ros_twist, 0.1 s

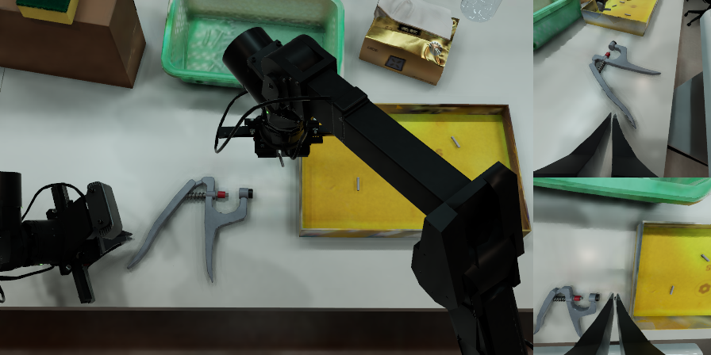R 374 -30 69, 10 0 -99, 2 -100 0, 3. L 255 188 34, 26 -72 -64, -94 -33 -1, 0. Camera 3 3 850, 39 -2 -92, 0 -100 2

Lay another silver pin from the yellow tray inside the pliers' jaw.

right_twist: {linear: {x: -0.058, y: 0.187, z: -0.049}, angular: {x: 0.02, y: 0.01, z: 0.31}}
right_gripper: {position: 0.000}
left_twist: {linear: {x: 0.000, y: 0.000, z: 0.000}, angular: {x: 0.00, y: 0.00, z: 0.00}}
left_gripper: {position: 0.000}
